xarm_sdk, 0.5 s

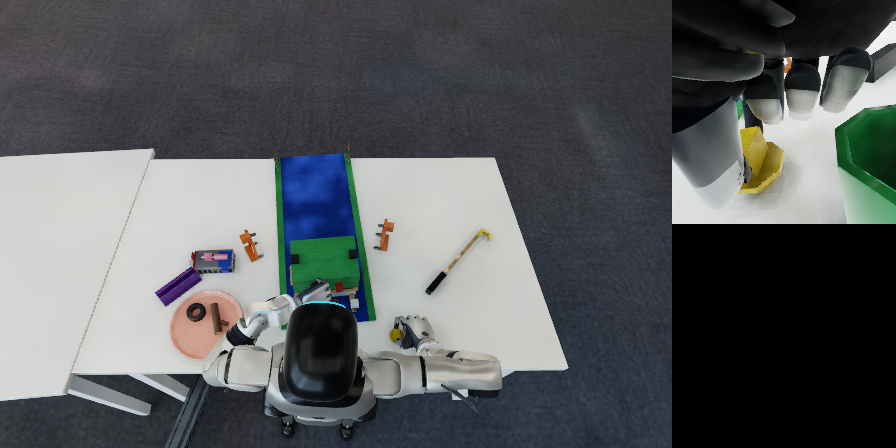R 163 -197 27, -4 39 -92, -100 -9 1, 25, tips -12 -79 124, -13 -116 124, -1 -83 78, 13 -85 73, 29 -88 66. L 247 30 91, 51 8 -85, 16 -99 1, 28, tips 20 69 134, 19 110 132, 19 80 82, 32 83 74, 44 86 63. Camera -161 -29 1119, 51 1 -86, 5 -100 2
right.set_servo_cartesian([163.1, -197.4, 26.5, 179.6, 23.3, -85.0])
right.set_gripper_position(247)
right.move_thumb(-11.7, -78.9, 124.2)
right.move_index(-12.7, -116.2, 123.7)
right.move_middle(-1.3, -82.5, 78.0)
right.move_ring(13.1, -84.5, 73.4)
right.move_little(28.5, -88.1, 66.2)
left.set_servo_cartesian([247.2, 29.5, 91.2, 179.6, -31.3, 9.4])
left.set_gripper_position(281)
left.move_thumb(20.3, 69.2, 133.8)
left.move_index(18.7, 110.4, 132.2)
left.move_middle(19.5, 80.0, 82.4)
left.move_ring(32.1, 82.6, 74.4)
left.move_little(44.3, 85.6, 63.1)

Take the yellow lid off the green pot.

right.set_servo_cartesian([163.4, -195.8, 27.2, 180.0, 23.4, -84.2])
right.set_gripper_position(0)
right.move_thumb(-11.8, -78.7, 124.2)
left.set_servo_cartesian([247.3, 30.1, 90.8, 179.8, -31.3, 9.6])
left.set_gripper_position(0)
left.move_thumb(21.8, 75.7, 131.6)
left.move_index(19.3, 105.1, 130.1)
